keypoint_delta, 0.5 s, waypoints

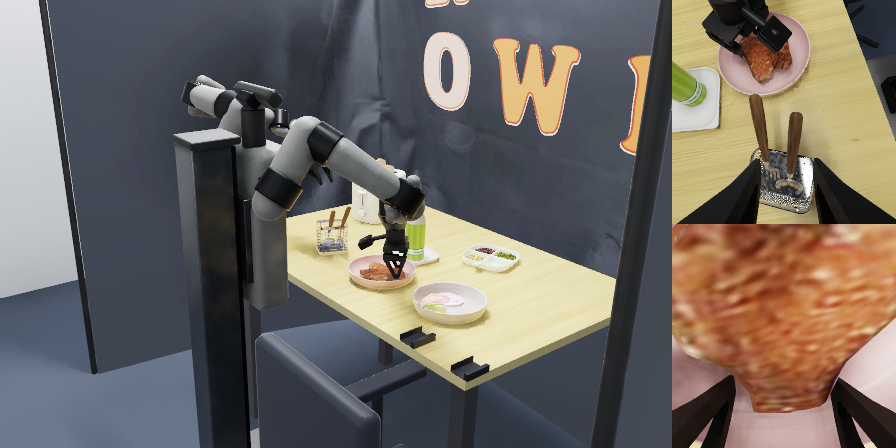R 180 816 1835, 8 100 -2, 18 0 98, 60. L -32 595 2026, 36 74 -56, -90 12 -43, 33. Base. Camera 843, 0 34 94, 100 0 0

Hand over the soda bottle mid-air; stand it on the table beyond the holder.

R497499499500500486506498519 L500500500497501498505499501 B500500500
